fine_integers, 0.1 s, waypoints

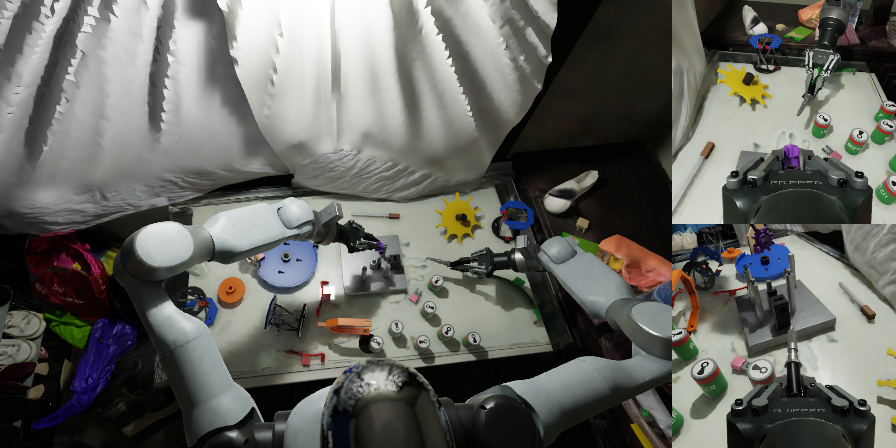R 438 -346 84, 21 77 -61, 94 -34 -11, 17. L 480 -105 196, 3 -76 -65, -99 -9 6, 19. Camera 14 46 1230, 46 -3 -89, -8 -100 0
43829,-34575,8424,-19879,-13223,-8883,1711,47968,-10544,19646,17942,-15992,7742,1852

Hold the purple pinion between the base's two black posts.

45508,-32988,7978,-18773,-14874,-8657,0,47857,-12184,17730,18007,-17172,8095,0
